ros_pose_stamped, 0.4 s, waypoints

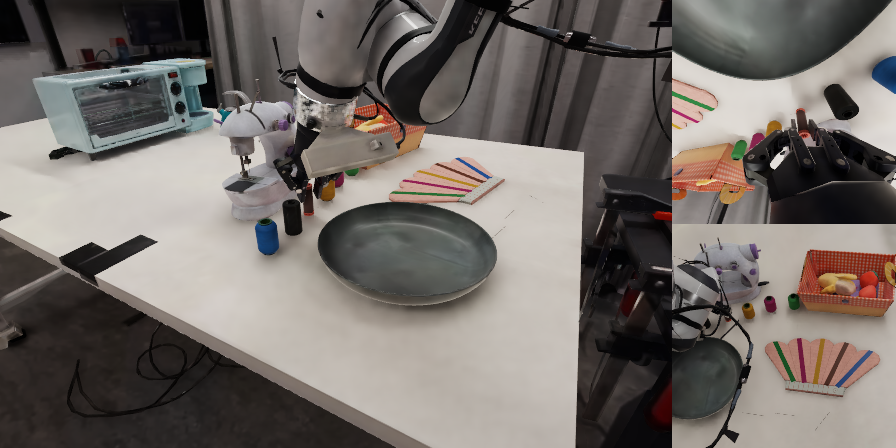R 683 -22 44, 33 -28 -90, 64 77 0, 28. Camera 390 518 320, 36 -80 -49, -92 -39 -3
pose: {position: {x: 0.6827, y: -0.0216, z: 0.0444}, orientation: {x: 0.331, y: 0.918, z: -0.077, w: 0.206}}
gripper: {position: 0.0276}

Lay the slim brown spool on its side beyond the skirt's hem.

pose: {position: {x: 0.6818, y: -0.0227, z: 0.0581}, orientation: {x: 0.327, y: 0.919, z: -0.079, w: 0.205}}
gripper: {position: 0.0000}
